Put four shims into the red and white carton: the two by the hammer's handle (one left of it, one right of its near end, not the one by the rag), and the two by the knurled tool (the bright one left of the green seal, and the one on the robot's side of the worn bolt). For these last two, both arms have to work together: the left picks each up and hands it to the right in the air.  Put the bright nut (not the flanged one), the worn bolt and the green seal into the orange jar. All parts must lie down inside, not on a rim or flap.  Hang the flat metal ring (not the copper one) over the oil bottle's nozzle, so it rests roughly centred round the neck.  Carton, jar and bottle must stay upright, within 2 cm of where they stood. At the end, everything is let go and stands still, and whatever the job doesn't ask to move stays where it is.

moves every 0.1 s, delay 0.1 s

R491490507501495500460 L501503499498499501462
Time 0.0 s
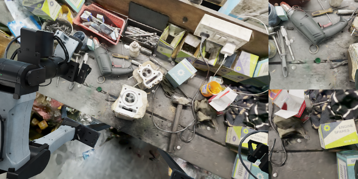C579 R609638228519588543592499462098 L450637300522588541591498458098

R482481514501490500460 L502506499496499502462
R473483523503486499460 L502521499494498503481
R469489528505485498464 L503533500494498503500
R466497528505485499476 L502541500494497503500
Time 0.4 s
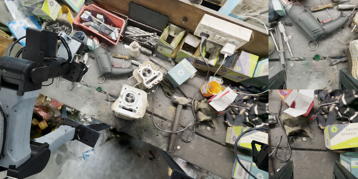C579 R603636232514589544596499471038 L450641300520591536591497458061

R476499521504490499493 L501527499497497502500
R476507519502491500500 L501525498498497502500
R473511521502490500500 L502527500499498502500
R468515523502488500500 L502535498497498503500
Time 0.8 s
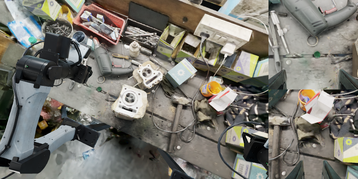C579 R594637241508587548599499486023 L451654299516594529591497460061

R477511516502492500500 L501526498498498502500
R477511515502492500500 L501526499498497502500
R475512519503490500500 L501530501498497502500
R469516521502488500500 L502538499496497503500
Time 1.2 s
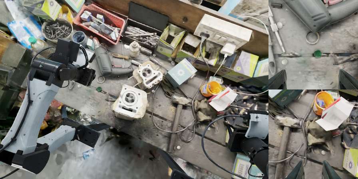C579 R585643247501587550600499498023 L451665299514596525592497461061

R477512515501491500500 L501529499497498503500
R477515516501491500500 L501530500496498503500
R475518520502489500500 L501533502497498503500
R469523522501487500500 L502542501495497504500
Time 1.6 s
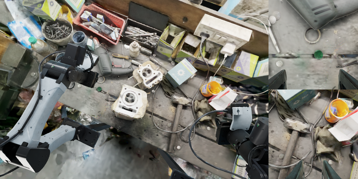C579 R577647254496585552600499509023 L451676298511597520593498462061

R476519516500489500500 L501532499495498503500
R475519516500488500500 L501528499496498503500
R473519519501487500500 L501526502498498502500
R467523521501484500500 L501532501497498503500
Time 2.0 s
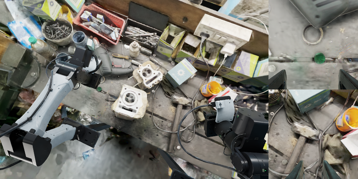C579 R569654260491585552598498520023 L452688298508599515593498463061

R474520515500487500500 L500525500497498503500
R475520514501487500500 L501513500498498502500
R473520517502486500500 L501503502
R468525520501484500500 L502500503
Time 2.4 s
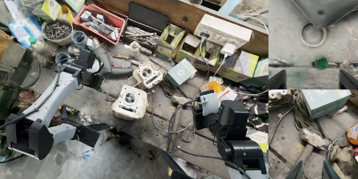C579 R561660266485584552595497532023 L451695297506599511593498464061

R474522514500486500500 L502500503
R474522513500486500500 L502500503
R472522516501485500500 L502500503
R467527519501483501500 L501500503
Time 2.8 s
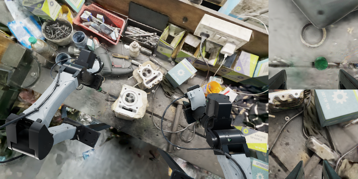C579 R554668272478583551590497544023 L452695297506599511594499465061

R474524512500486501500 L500500502
R475524511500486500500
R473524514502485500500
R468529517502483500500
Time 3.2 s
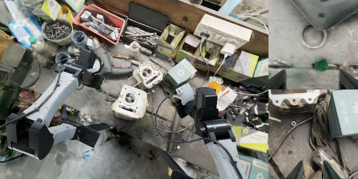C579 R547676277472583548584496555023 L452695298505599511594499465060

R475524511500486501500
R476525510500486501500
R476524513503485501500
R473527514503484501500
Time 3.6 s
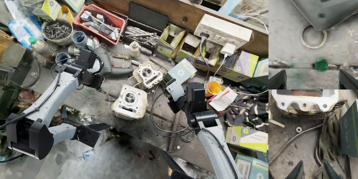C579 R540685282467583545576496564023 L452695298505599512594499466060

R475525510501485500500
R480521507501487501500
R484513508503489501500
R486509508504490502500
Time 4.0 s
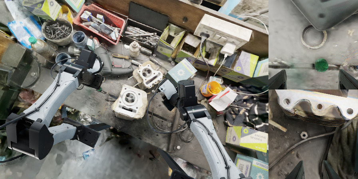C579 R535695284462583540568496573023 L452695298505599512594499466060

R488508506503491501500
R488508504502492501500
R489507504502493501500
R489506504502493502500
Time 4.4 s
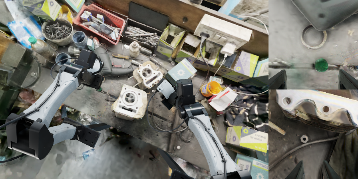C579 R533698286460583539564495577023 L452695298505599512594499466060

R489507504502493502500
R489508504501493501500
R490505503501495501500
R491501503502496501500
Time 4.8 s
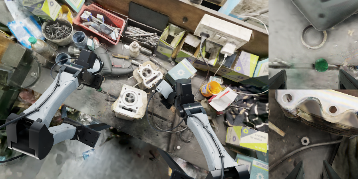C579 R532701286458583538561495579023 L452695298505599512594499466060

R491497504502496502500
R492497503502496502500
R492497503502497502500
R493497503502497501500
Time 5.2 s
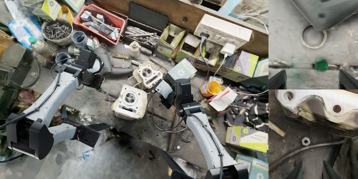C579 R532701286458582538560495580023 L452695298505599512594499466060

R494498503
R495498502
R497497503
R498496504
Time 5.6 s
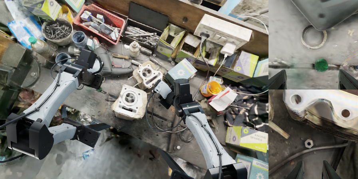C579 R531702286456582537559495581023 L452695298505599512594499466060

R499496504
R500497503
hold
hold
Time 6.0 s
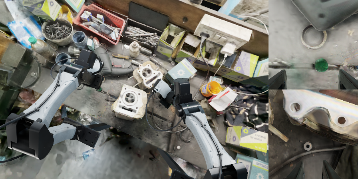C579 R530701287456581538558494581023 L452695298505599512594499466060

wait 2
R493504503 L505507509
R485508507 L509515518
R481515508 L510523519
R484518507 L509523517
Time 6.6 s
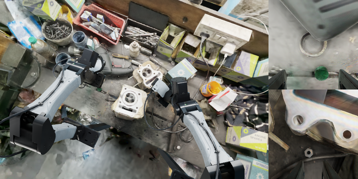C579 R527702288455581538557493582023 L453699301505599511594499465060

R494514505499503500500 L506513512
R500513503499504499500 L503513506
R503512503499504499500 L501514503
R503511501499504499500 L500513500
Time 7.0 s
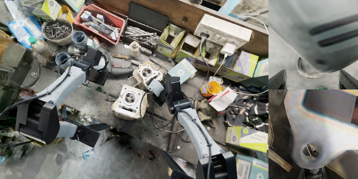C579 R523706290454580537556494583023 L455705305506599513593499464060

R504510499498504499500 L498510494
R504506498498503499500 L498506495
R504506497498503499500 L498504497
R504506497498503498500 L498504496
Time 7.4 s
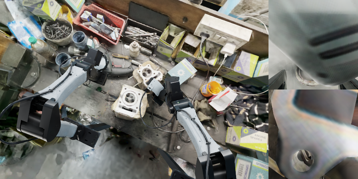C579 R523707291454580538557494582023 L455707305506599513593499464060

R504506497498503498500 L498504496
R504506497498502499500 L499503497
R503510497 L499506498
R502514497 L500509499
R502517496 L499510499
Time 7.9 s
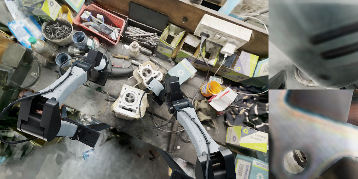C579 R523708291455580539558493581023 L455708305505599512594499465060

R503516494 L499508497
R504514493 L499507496
R503513493 L498506496
R503514492 L498508495
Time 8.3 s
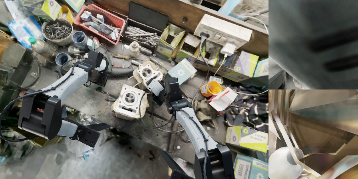C579 R523711291455581539558493581023 L455710305505599512594500466060

R503513492 L497509494
R503513491497500499500 L498509494
R503513490496500499500 L498508493
R504513490496500499500 L497509493
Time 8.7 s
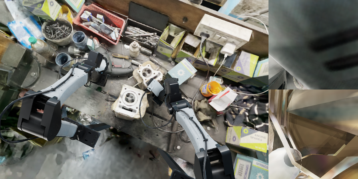C579 R523712291455580540558492581023 L455710305505599514594500466060

R504513490496500499500 L498509493
R503513490496500499500 L498509493
R503513490496500498500 L498509493
R504513490496500498500 L498509493
R504513490496500498500 L498509493
R504513490496500498500 L498509493
R503512490496500498500 L498509493
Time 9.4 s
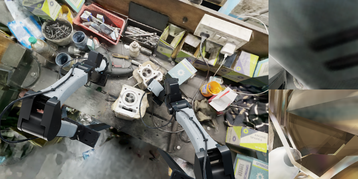C579 R523711291455579541558492581023 L455710305505599514594500466060

R503512490496500498500 L498509493
R503512490496500498500 L498509493
R504513490496500498500 L498509493
R503513490496500498483 L498509493498501501469
R503512490496500498483 L498509493498501501469
R505512492497501498494 L497507491496501501485
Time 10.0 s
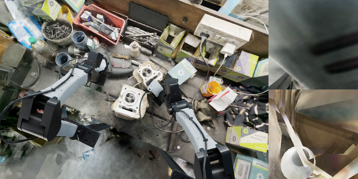C579 R522712291453579540558493581013 L455710306506599515594500466043

R505512493497501498494 L497507491496501501489
R505512493496501497494 L497507491497501501489
R505511493496501497490 L497507491497501501489
R510494491496501497490 L496490486496501501490
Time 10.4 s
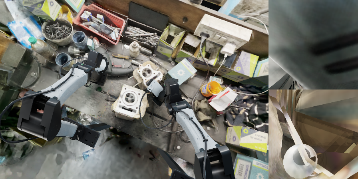C579 R522712291453579540558493581013 L455710306506599515594500466042

R515477490497501498490 L495473480496501501490
R528462484496502495490 L499452478499502500490
R537449484499503494490 L507435487506503497490
R550438494502504492490 L524429509510505495490
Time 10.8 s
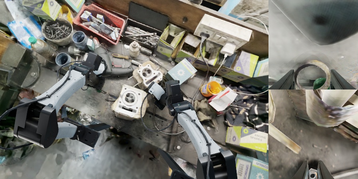C579 R527711282458585530559501581013 L453704296503600506593500464042

R555431504505504491490 L536431525511505495490
R538442514509502494490 L529454524508503496490
R531444523512500495490 L524468522505502497490
R531447520509500494490 L522477520502501499490
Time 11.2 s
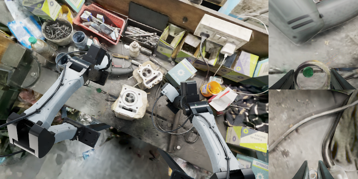C579 R543702277468592524564502577013 L462686301507599515591499459042

R535446519508500494490 L528472526503503498490
R529451521511501495490 L522475522504502498490
R531455520510501495490 L522476522504502498490
R533455517507500494490 L524477524503502498490
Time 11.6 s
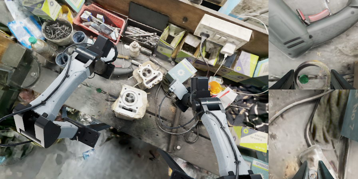C579 R552696278474594522565500576013 L469680308508598515590499457042

R539451520507501493490 L529474529504503498490
R532459521508500494490 L522479522504502498490
R532469518506500494490 L522481522504502498490
R535472515503500494490 L524481525503503499490
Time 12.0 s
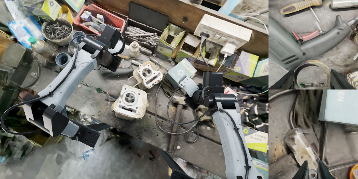C579 R562687280481595523567496574013 L477676315510598517589499454042

R542469517502502493490 L529480532504503498490
R534471518505501494490 L522484524503503499490
R535472518506500493490 L521486524503503499490
R537474515503500493490 L524487527504503499490
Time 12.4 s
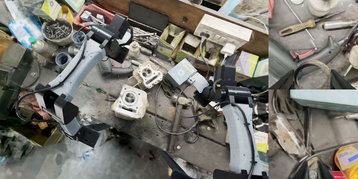C579 R573683282487597519569496572013 L485672323511598518588499452042

R544473517503501492490 L529488534505504498490
R536476516504501493490 L521491523503504499490
R537481515504501492490 L517496522503504499490
R538484514503501492490 L516498521503504499490
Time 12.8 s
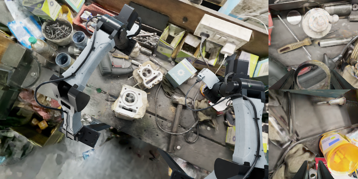C579 R584680284493599515570494571013 L493671332513597520587499450042

R540486514503501492490 L517500522503505499490
R538487513503501493490 L515501517502505499490
R528491511503500494490 L509498510502504499490
R520494510503500495490 L505494504502503499490
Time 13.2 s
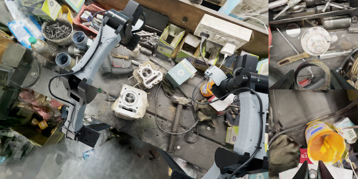C579 R594681287500599511572492569013 L497674339514597521586499449042

R514496507503499495490 L503491501502503499490
R513494506503500496490 L503491501502503499490
R512493506503500496490 L502493500502503500490
R512495507503500497490 L502493500501503500490
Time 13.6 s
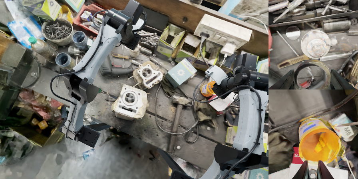C579 R597684287503600509572492569013 L498673339514597522586499448042

R512495507503500497490 L502494500
R513493507504500497490 L501496501
R512489507505500497490
R510487508505500498490 L500502500
